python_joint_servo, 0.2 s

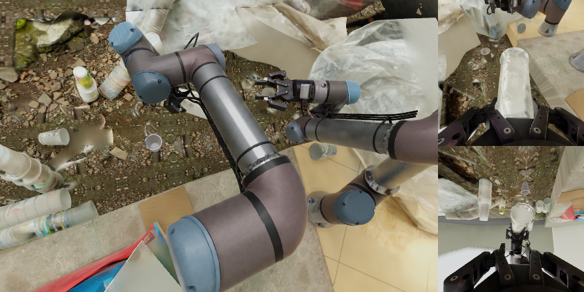R joints -75 -108 -133 44 143 -13, 470 15 447, 36 92 -16, -93 37 0, 48. L joints 94 -73 90 -93 -114 -60, 531 251 368, -19 -42 -89, -92 39 1, 74. Camera 173 378 1125, 21 -24 -95, -33 -93 16
right.servo_j([-1.311, -1.883, -2.316, 0.769, 2.489, -0.221])
right.gripper.move(0.048)
left.servo_j([1.640, -1.280, 1.578, -1.617, -1.994, -1.043])
left.gripper.move(0.074)

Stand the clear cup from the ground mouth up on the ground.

left.servo_j([1.679, -1.141, 1.397, -1.284, -2.317, -0.866])
left.gripper.move(0.034)
